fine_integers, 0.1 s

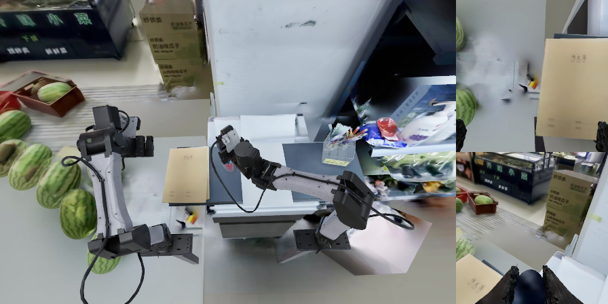R 331 75 218, 82 54 -19, 56 -83 7, 20. L 271 356 261, 46 1 -89, 1 -100 -1, 94. Camera -136 43 920, 50 1 -87, -3 -100 -2
33123,7514,21767,-20922,-7071,-17564,1967,27114,35575,26149,-30402,-197,-7439,9400

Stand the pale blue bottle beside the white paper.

32721,7553,22291,-19341,-6631,-18578,0,27108,35571,26155,-30403,-195,-7442,9400
